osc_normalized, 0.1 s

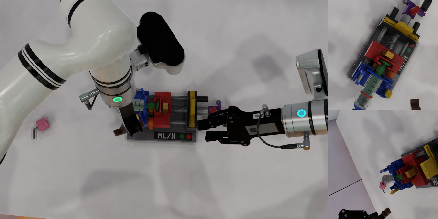R 315 -66 167, -6 88 -47, -42 -45 -79, 29. L 319 81 164, -17 -4 -99, -85 -51 16, 11. Camera 158 9 917, 25 1 -97, 4 -100 0

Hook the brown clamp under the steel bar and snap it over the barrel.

[0.000, 0.000, 0.000, 0.000, 0.000, 0.000, 0.09, 0.037, -0.004, 0.000, 0.047, -0.027, 0.260, 1.00]
